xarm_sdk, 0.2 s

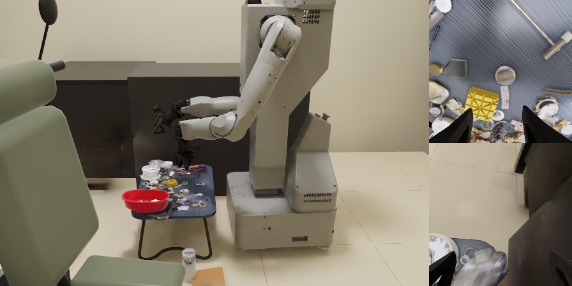R 588 -309 243, 77 -11 -63, 0 -98 18, 89. L 432 -82 98, 1 -2 -100, -66 75 -2, 48. Base. Head 0 75. Camera 398 1864 943, -6 -94 -34, -100 7 0
right.set_servo_cartesian([588.0, -308.6, 243.1, 164.2, -49.4, 12.2])
right.set_gripper_position(845)
left.set_servo_cartesian([431.6, -81.9, 98.4, -178.6, -0.2, -138.5])
left.set_gripper_position(452)
base.move(0.0, 0.0, 0.0)
head.move(0.0, 74.8)

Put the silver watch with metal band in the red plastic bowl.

right.set_servo_cartesian([588.1, -308.6, 242.9, 164.2, -49.3, 12.2])
right.set_gripper_position(843)
left.set_servo_cartesian([431.3, -75.1, 71.6, -179.5, 0.0, -138.0])
left.set_gripper_position(449)
base.move(-0.2, 0.0, 0.0)
